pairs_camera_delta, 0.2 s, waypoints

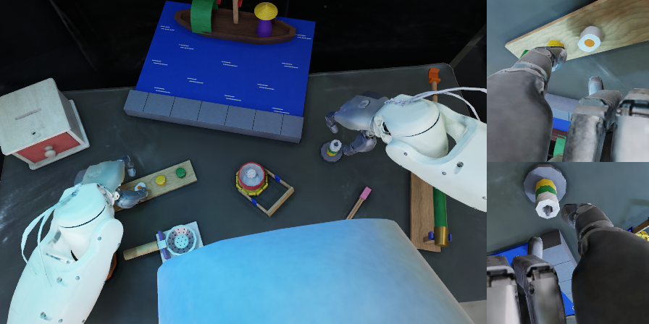R 222 -54 776, 0 36 93, 29 89 -34, 35, tips -44 -74 199, -40 -116 198, -20 -77 98, -1 -80 91, 17 -86 81. L -242 47 768, 17 24 96, -58 -76 29, 35, tips -48 76 197, -46 120 197, -20 75 101, 1 78 94, 18 84 83. Camera 791, 0 -36 -93

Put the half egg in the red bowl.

R: position x=+0 y=+0 z=+0 rotation rx=+0.1 ry=+0.0 rz=+0.0 grip=+2 thumb thumb_x=+0 thumb_y=+0 thumb_z=+0 index index_x=+0 index_y=+1 index_z=+0 middle middle_x=+0 middle_y=+0 middle_z=+0 | L: position x=-1 y=+5 z=+13 rotation rx=+0.1 ry=-0.1 rz=+0.2 grip=+3 thumb thumb_x=+0 thumb_y=+1 thumb_z=+0 index index_x=+0 index_y=+0 index_z=+0
